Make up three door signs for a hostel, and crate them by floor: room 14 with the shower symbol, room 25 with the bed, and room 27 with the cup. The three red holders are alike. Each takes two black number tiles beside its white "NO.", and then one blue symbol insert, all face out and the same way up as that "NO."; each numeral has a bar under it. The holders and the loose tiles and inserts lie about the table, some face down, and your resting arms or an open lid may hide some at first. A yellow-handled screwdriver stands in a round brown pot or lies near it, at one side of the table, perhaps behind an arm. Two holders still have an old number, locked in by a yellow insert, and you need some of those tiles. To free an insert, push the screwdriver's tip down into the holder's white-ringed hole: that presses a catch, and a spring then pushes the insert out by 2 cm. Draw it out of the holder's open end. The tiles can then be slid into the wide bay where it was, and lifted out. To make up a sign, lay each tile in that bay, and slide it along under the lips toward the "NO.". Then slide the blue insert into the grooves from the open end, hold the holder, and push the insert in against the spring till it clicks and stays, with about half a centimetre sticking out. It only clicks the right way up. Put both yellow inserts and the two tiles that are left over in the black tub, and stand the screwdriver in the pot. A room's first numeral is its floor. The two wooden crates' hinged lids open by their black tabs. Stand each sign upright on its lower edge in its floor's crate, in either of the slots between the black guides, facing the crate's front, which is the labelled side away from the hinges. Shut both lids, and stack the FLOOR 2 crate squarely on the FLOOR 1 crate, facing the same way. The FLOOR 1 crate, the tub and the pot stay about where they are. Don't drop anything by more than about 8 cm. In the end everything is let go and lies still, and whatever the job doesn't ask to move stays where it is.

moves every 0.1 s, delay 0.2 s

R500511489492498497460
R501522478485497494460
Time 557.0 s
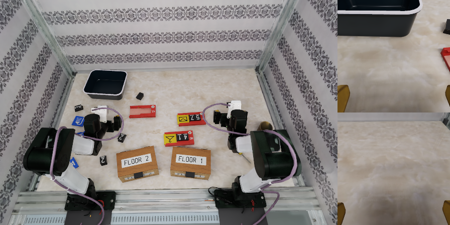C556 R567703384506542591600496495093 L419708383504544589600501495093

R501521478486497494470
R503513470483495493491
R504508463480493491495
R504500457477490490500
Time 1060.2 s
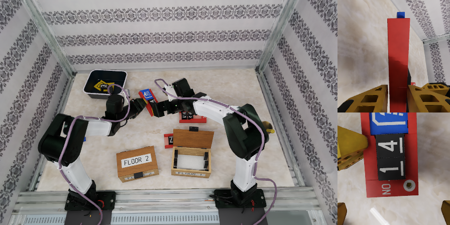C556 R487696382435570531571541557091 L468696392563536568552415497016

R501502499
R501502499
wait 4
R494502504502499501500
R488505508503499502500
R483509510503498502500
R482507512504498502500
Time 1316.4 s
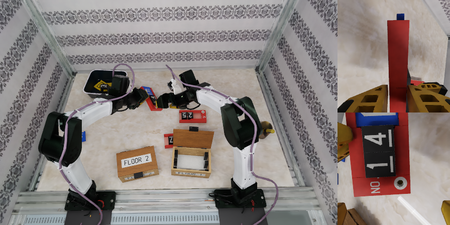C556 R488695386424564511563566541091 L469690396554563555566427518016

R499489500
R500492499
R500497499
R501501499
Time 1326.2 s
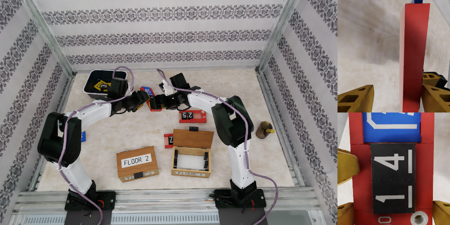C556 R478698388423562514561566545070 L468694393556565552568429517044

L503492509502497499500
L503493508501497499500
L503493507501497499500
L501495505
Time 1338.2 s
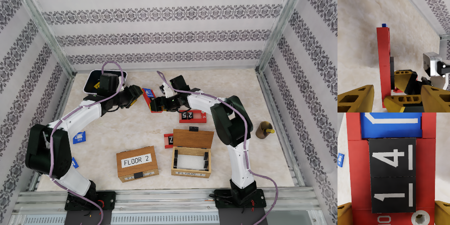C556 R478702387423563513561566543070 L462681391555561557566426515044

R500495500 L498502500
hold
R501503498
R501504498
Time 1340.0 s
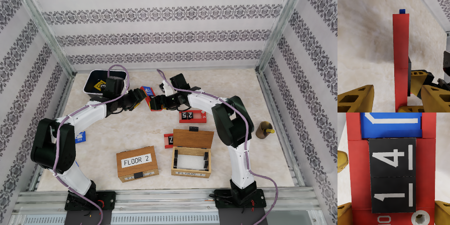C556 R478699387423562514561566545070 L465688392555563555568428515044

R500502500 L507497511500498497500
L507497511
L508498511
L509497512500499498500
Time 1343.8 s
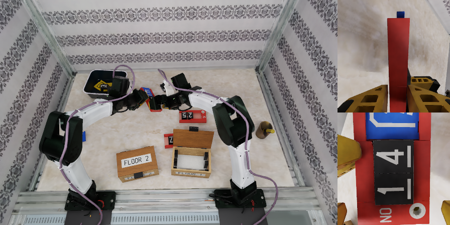C556 R481699388423562514561565545091 L468693396554564555567428518016

R520483484496499500500 L501494499
R517489486495500499500 L501495499
R516492487495501499500 L501496500
R511493488496501499500
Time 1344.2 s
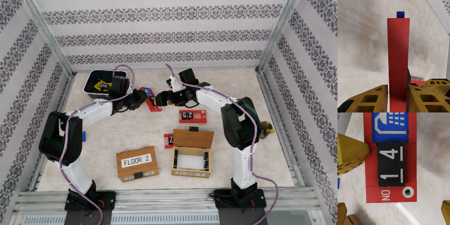C556 R487692388423562515561565545091 L468692396555563555567427517016

R506494489497500500500
R502497488497499500500
R500500489497499500500
R498501490497499500500
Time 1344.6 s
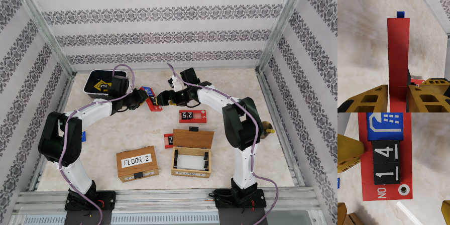C556 R489692388423562516562565544091 L469691396555563555566427517016

R497502490497499500500
R498502490497499500500
R499502491497500500500
R500502492497500500500
R501502492497500500500
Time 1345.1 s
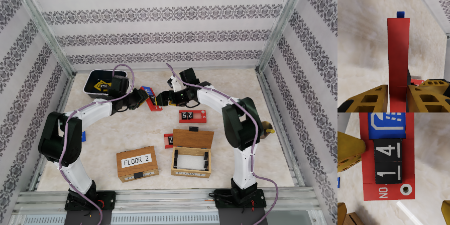C556 R488692388423562515562565545091 L469691396555562555566427517016

R501502492497500500500
R501502492497500500500
R500501493
R500498496
R500495497
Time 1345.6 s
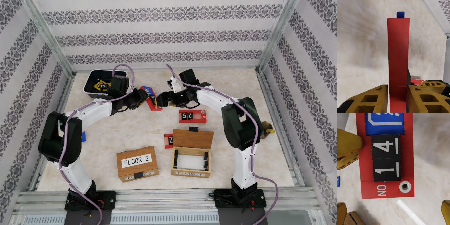C556 R488693387424563514562566543091 L469691396555562555566427516016

R500495498
R500495498
R500496499
R501498499
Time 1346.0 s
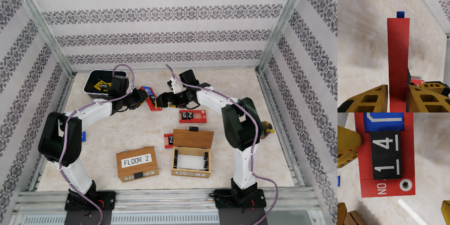C556 R488693386424563514562566543091 L469691396555562555566427516016

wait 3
R494503503501500500500
R487505506502500501500
R482509507
R480512509503500501500
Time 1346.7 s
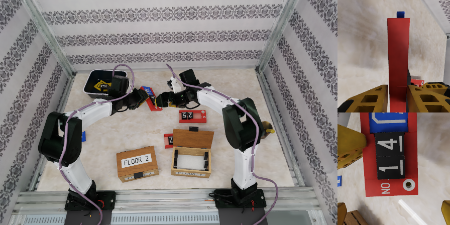C556 R487692386423562513561566543091 L469691396555562555566427517016

R482515512
R485519514
R489520515
R490521515501502499500
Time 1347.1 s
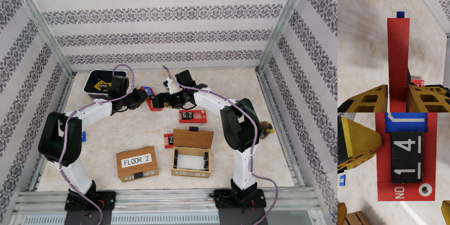C556 R482692384421560513559567545091 L469691396555562555566427517016

R490520515
R489520514
R488520514501501498500
R490519514
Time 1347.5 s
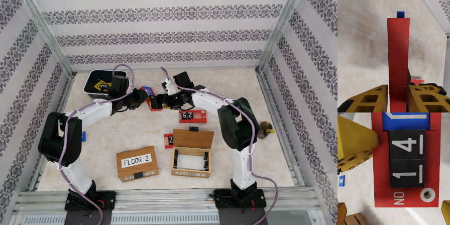C556 R481694384421560512558568545091 L469691396555562555566427517016

R493517515502502498500
R495515514502502498500
R495515513502502498500
R495515513502502498500
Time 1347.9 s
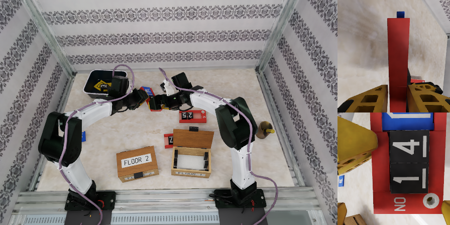C556 R479695384421560511558568545091 L469691396555563555566427517016

R495515513502502498500
R496514511
R497512507 L501499500
R499506504
R500497504
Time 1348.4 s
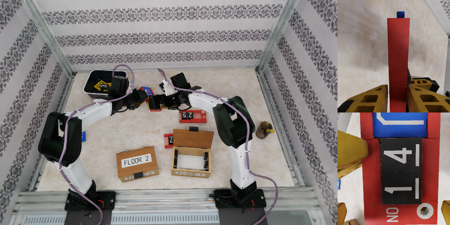C556 R478698387422561512559567545091 L468691396555563555567427517016

R500493504
R500494502
R501496501
R502497500
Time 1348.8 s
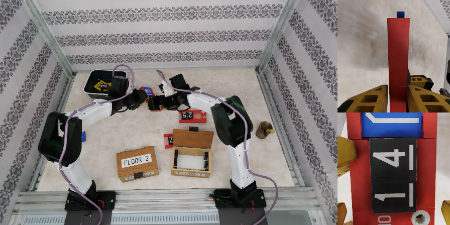C556 R478699388422562513560566545091 L469691396555563555566427517016

R501498500
R501498500
R501498500
R501498500
R501498500
R501498500
R501498500
R501498499
R501498499
R501498499500500500469
R500498499500500500469
R500498499500500500484
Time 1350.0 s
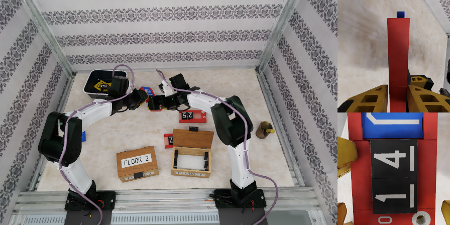C556 R478699388422562513560566545083 L469691396555563555566427517016

R500498499500500501490
R500498499500500501490
R500498499500500501490
R500498499
R500498499
R500498498 L500499500500500501522
R500498498 L500499500500500501522
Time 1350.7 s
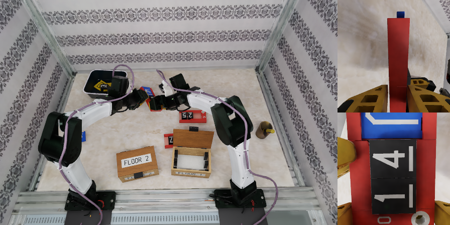C556 R478699388423562513560566545070 L469691396555563555566427517016

R500498499 L500500500500500501515
R499495500
R498494501 L500502498
R498494501 L500502499
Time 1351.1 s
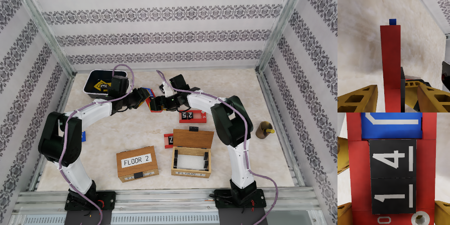C556 R478700387423563513561566543070 L469691396556562556566426516036

R505491501 L493499492497500501500
R511488501 L487497486495500502500
R508490501 L480490479496500502500
R505494500 L479483476497500502500
R500501498 L476483476
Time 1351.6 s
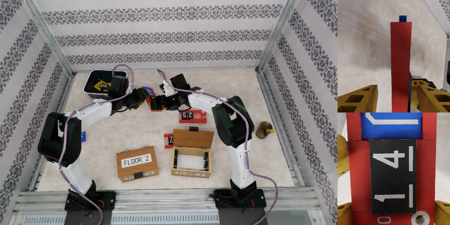C556 R480697388422561515561566544070 L468689395555563555566427517036

R498503496499498499490 L480495477497501503500
R495507497 L483505481497501503508
R493509498 L485510484497501504508
R492511498 L485510486498500503500
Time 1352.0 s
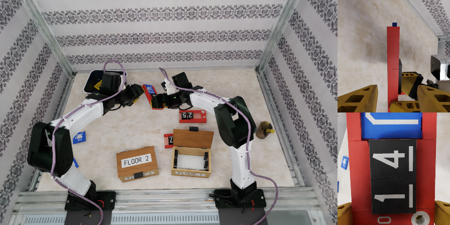C556 R480697388422561516561566544070 L464679392555559558565425514038

R492511498 L490511489498500503500
R492510498 L495513491497501503500
R493511499 L499516494497501503500
R494511500 L501518495497502503500
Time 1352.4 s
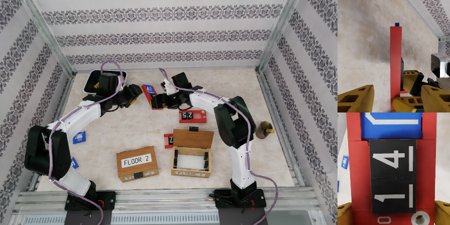C556 R480697388422561515560566545070 L462679391555559559565426515044

R495511500 L501520497497501503500
R495510501 L500520497497501503500
R495510501 L500520497497501503500
R496510501 L500520497497501503500
R498510502 L500519497497501503500
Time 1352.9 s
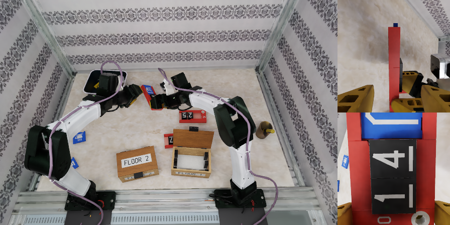C556 R479697387422561515560566545070 L462679391555559559565426515044

R499507503 L500519497497501503500
R500502503 L500518497497501503500
R500498503 L499513497498501502500
R500496503 L499507498
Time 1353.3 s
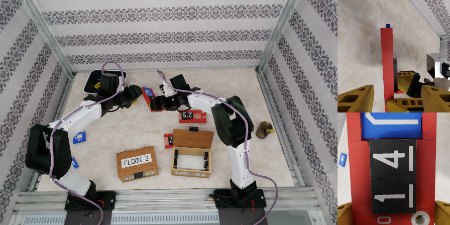C556 R478700387423562513561566544070 L462682391554561557566427516044

R500497503 L499502499
R500498502
hold
hold
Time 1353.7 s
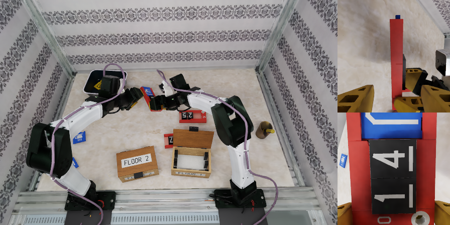C556 R478699388422562514560566545070 L462684390554562556567427516044

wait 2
L504503505
L508506509500499499500
L512510512
L513509512499499499500
L511504513
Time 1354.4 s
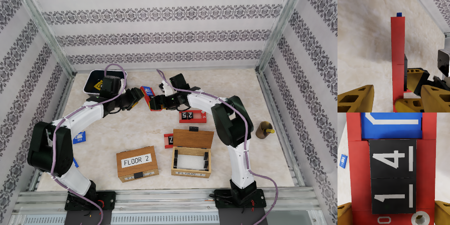C556 R478699388422562514560566545070 L464687391555563555568428515044

L509499513
L507493513502498497500
L507491514502498497500
L507491514502498497500
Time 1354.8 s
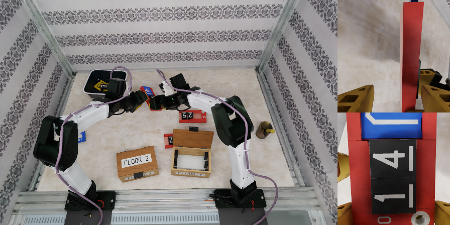C556 R478699388422562514560566545070 L466692392554565553569429516044

L508492514501498498500
L509493513
L508492512501498498500
L505491510501498498500
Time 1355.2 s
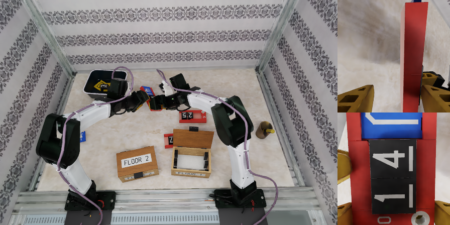C556 R478699388422562514560566545070 L467693393555565553569429516044

L503489509502498497500
L503488509502498497500
L503488509502498497500
L503489509501498498500
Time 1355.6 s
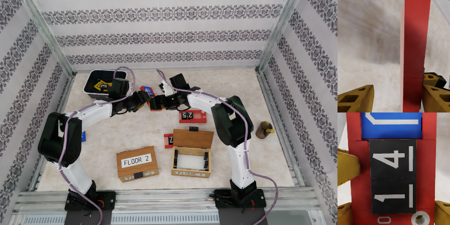C556 R478699388422562514560566545070 L468694394555565553569429516044

L502490508501498498500
L501494505
hold
hold
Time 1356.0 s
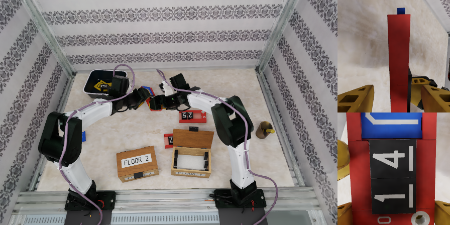C556 R478699388422562514560566545070 L469691396555563555567427515044

hold
hold
hold
hold
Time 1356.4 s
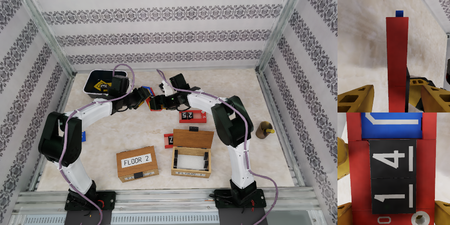C556 R478699388422562514560566545070 L469691396555563555567427516044

L500501499500500500464
L500501499500500500464
L500501499500500500481
L500500499500500500493
L500500499500500500493
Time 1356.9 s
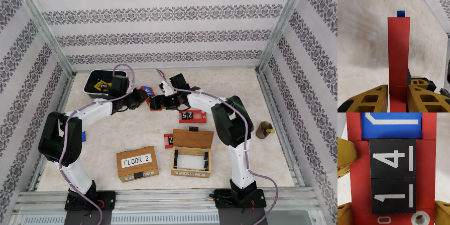C556 R478699388422562514560566545070 L469691396555563555567427516016

L500501499500500500493
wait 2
R501500499500500500522
R501500499500500500522
R501501499500500500515
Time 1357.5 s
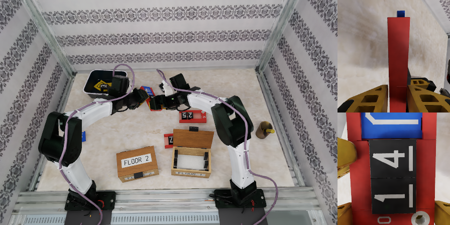C556 R478699388422562514560566545073 L469691396555563555567427516016

hold
R501501498
R501501498
R510498495498500499500
R518495492497499498500
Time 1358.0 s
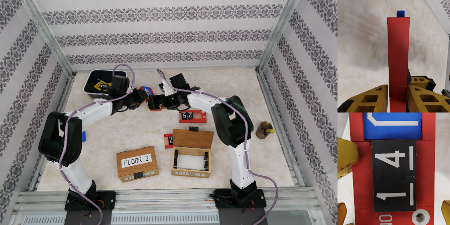C556 R478699388422561514560566545090 L468691396554564555567428517016

R526488489496499498500 L501498500
R532482486496499499500 L501498500
R531477483497498499500 L501498500
R523479482497497500500 L501498500
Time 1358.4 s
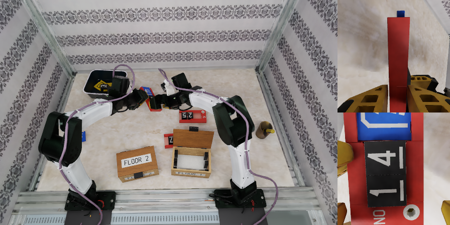C556 R483698389423563515562565543090 L468692396554564555567428517016

R517483484497498500500 L501498500
R514489485496499500500
R513492487495500500500
R508494487496499500500
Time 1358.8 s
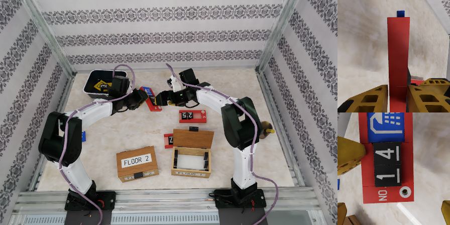C556 R488692389423562516562565544090 L468692396554564555567428517016

R502497487496498500500
R498499486497498500500
R496500487497498500500
R495502488497498500500
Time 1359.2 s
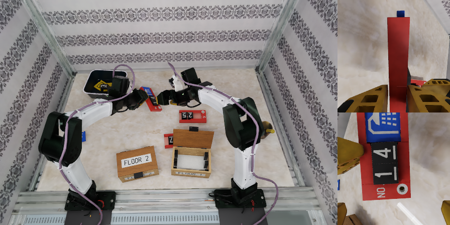C556 R489692389423562517562565543090 L468692396554564555567428517016

R494502488497498500500
R494502488497498500500
R496502489497498500500
R497502491497499500500
R498502491497499500500
R498502491497499500500
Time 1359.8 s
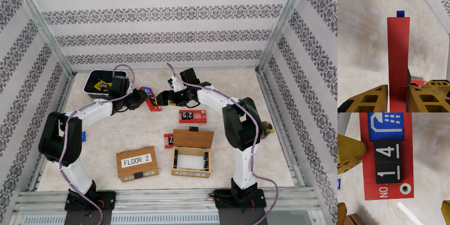C556 R488692388423562516562565543090 L468692396554564555567428517016

R499502492
R500500495
R501498497
R500497497
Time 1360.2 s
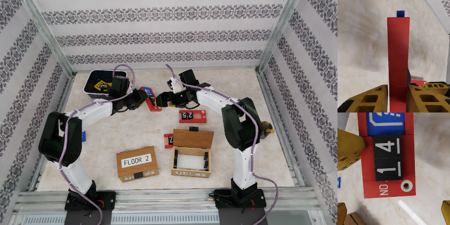C556 R488693387424563515562566542090 L468692396554564555567428517016

R501497498
R501497498
R501497498
R501497499
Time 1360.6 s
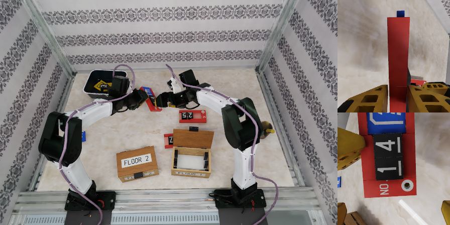C556 R487693386423563514562566542090 L468691396554564555567428517016

hold
hold
hold
hold
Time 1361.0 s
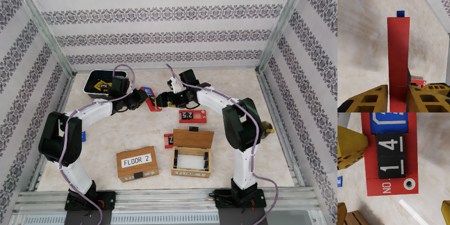C556 R488692386423562514562567542090 L469691396554564555567428517016

R493503504502500502500
R486506507503499503500
R481510508503499503500
R478513508503498503500
R479518509
R482522510
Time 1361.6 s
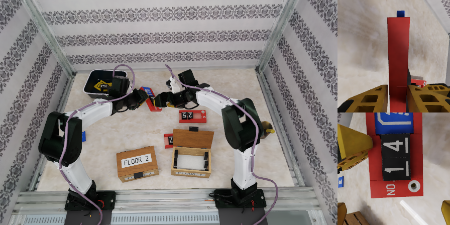C556 R485691385422561514560567543091 L469691396554564555567428517016

R486521511
R488518511
R488517512
R487519511501500500500
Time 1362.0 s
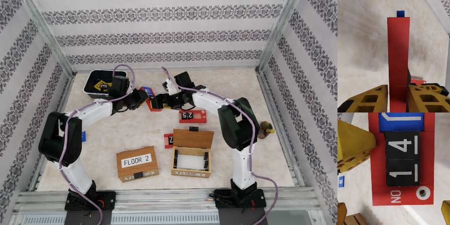C556 R482694385421560512559568544091 L469691396554563555567428517016

R487521511
R488520511
R489515512
R491511513
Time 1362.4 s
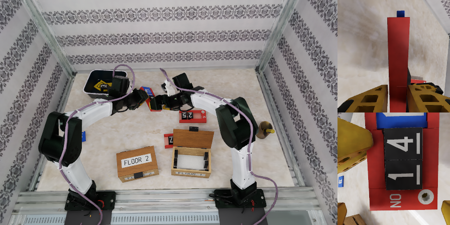C556 R480696384421561511559568543091 L469691396554563555567428517016

R492510514503501500500
R492510514
R492510513
R492511513
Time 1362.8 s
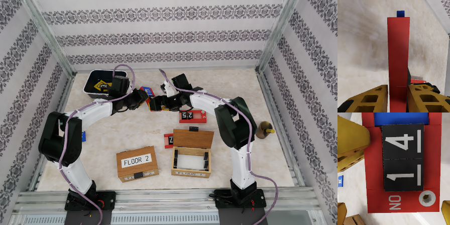C556 R480697384421561511559568543091 L469691396554563555567428517016

R494511511
R497507508
R499502506
R500498505
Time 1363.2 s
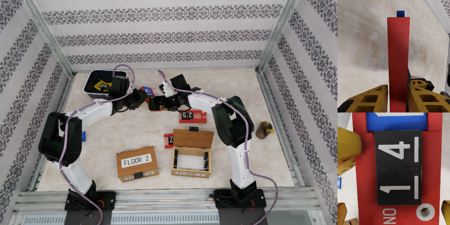C556 R478700386421561511559568544091 L469691396554563555567428517016

R500498503
hold
hold
hold
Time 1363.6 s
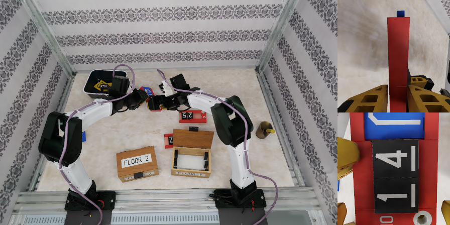C556 R477699388421560513559567545091 L469691396554563555567428517016

hold
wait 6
R501501499499500500469
R501501499499500500469
R501501499499500500484
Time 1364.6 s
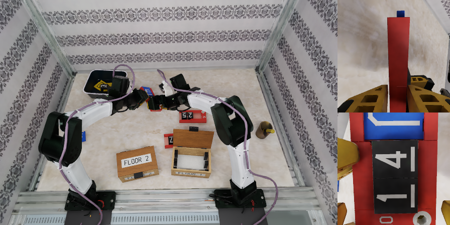C556 R477699388421560513559567545083 L469691396554563555567428517016

R500500498499499500490
R500500498499499500490
R500500498499499500490
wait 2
L500500500500500500522
L500500500500500500522
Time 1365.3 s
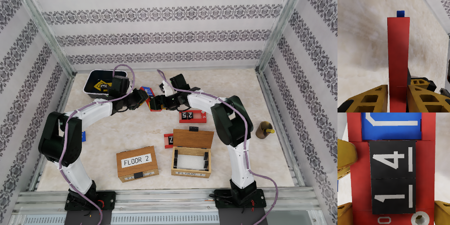C556 R478699388422561514560567545070 L469691396554563555567428517016

L499501500499500500515
R498495501 L499503498
R498493502503500502490 L498503498
R498493502503499502490 L498504498
